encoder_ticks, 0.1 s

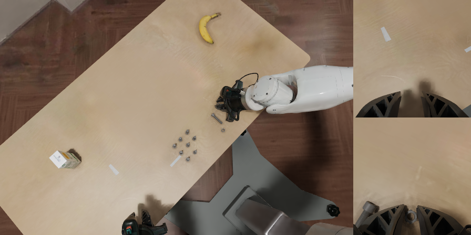R joints -22 -42 -11 -89 90 30 -18, 495 -146 15, 44 26 -86, 51 -86 0, 12. L joints 6 -3 15 -115 -83 41 4, 408 303 132, 46 -22 -86, -44 -90 0, 21. Camera 409 138 892, 17 -15 -97, -69 -73 -1
1794,1570,1923,1031,3075,2385,1845,12,2119,2014,2213,737,1099,2510,2093,21

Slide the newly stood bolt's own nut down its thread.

1797,1578,1925,1015,3079,2385,1836,6,2119,2014,2213,737,1099,2510,2093,21
